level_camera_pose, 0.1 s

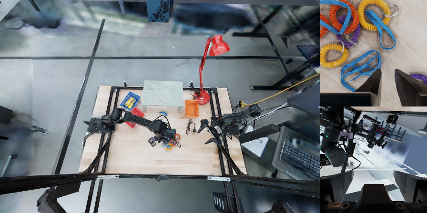R 278 845 176, -82 2 -58, 55 32 -77, 79. L 10 969 195, 8 99 -8, -77 1 -63, 15. Camera 1043, 0 90 43, 100 0 0
R569711294418502442555532423079 L502742299508599492423501437015

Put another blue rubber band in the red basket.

L508743295509599490425501433013
